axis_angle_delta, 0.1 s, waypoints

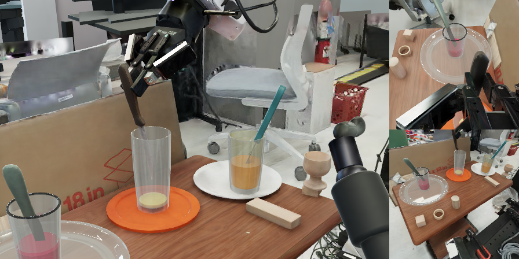R 671 -6 221, -3 78 -63, 100 1 -3, 19. Camera 72 489 434, 65 -68 -35, -72 -69 0

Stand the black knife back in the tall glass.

position: 0.0 -0.3 -1.9; rotation: -0.75 0.21 -0.63 0.9; gripper: 0.0
